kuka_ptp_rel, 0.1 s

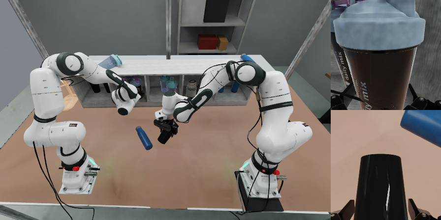R joints 20 43 42 -114 -34 142 -68, 258 11 28, -12 7 -99, 49 87 0, 89. L joints 9 34 -36 -130 158 117 -153, 638 268 128, 96 -11 -25, -12 -99 -1, 87. Camera -441 -3 967, 71 2 -70, 2 -100 -1

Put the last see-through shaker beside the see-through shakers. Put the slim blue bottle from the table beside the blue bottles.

R: PTP_REL {A1 0.05, A2 0.06, A3 -0.06, A4 0.02, A5 -0.02, A6 0.03, A7 -0.01}
L: PTP_REL {A1 0.03, A2 -0.01, A3 -0.04, A4 0.00, A5 -0.05, A6 0.04, A7 0.02}
L: GRIP(87.6)
